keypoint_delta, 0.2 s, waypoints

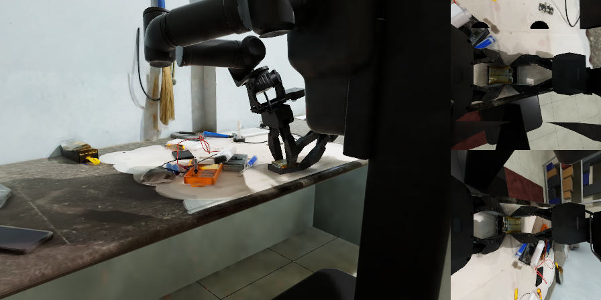R 217 333 1117, -66 64 -39, -51 0 86, 58. L 179 320 1094, 22 97 14, 50 1 -87, 51. Camera 351, 0 25 97, 100 0 0

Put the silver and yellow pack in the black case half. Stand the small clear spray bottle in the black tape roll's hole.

R500500500479500535521500465 L499502500517499476488501523
